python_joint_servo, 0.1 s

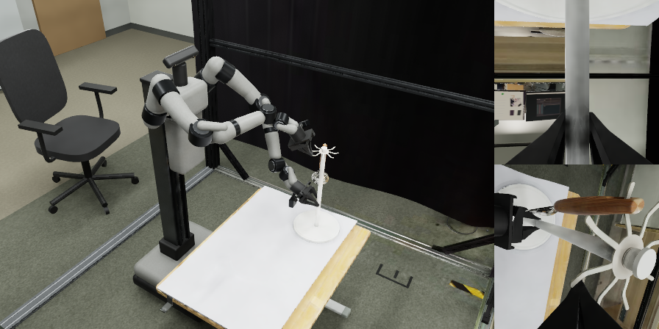R joints -65 10 -61 -94 -15 51 -52, 546 125 405, 48 29 -83, 82 19 54, 0. L joints -46 22 -92 -57 -92 30 -31, 585 159 140, 90 6 -43, -7 100 0, 19. Camera 1169 -1289 1393, -45 69 -56, 83 55 0
right.servo_j([-1.137, 0.177, -1.068, -1.645, -0.270, 0.884, -0.916])
right.gripper.move(0.000)
left.servo_j([-0.810, 0.389, -1.606, -0.990, -1.603, 0.532, -0.540])
left.gripper.move(0.019)

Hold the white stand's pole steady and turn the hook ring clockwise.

right.servo_j([-1.142, 0.101, -1.084, -1.636, -0.274, 0.974, -0.900])
left.gripper.move(0.000)
